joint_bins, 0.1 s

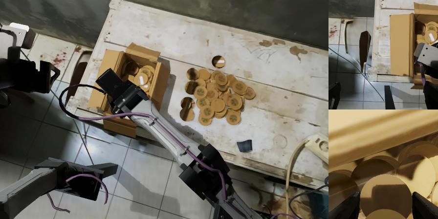R joints 59 149 135 -53 5 -12, 314 191 54, 27 29 -92, 92 -37 16, 53. L joints 13 74 90 -78 6 11, 273 354 311, 48 0 -88, 0 -100 1, 90. Camera 148 3 787, 20 6 -98, 24 -97 -1

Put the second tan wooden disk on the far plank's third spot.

128 126 134 127 128 128 139 128 128 128 128 128 128 255
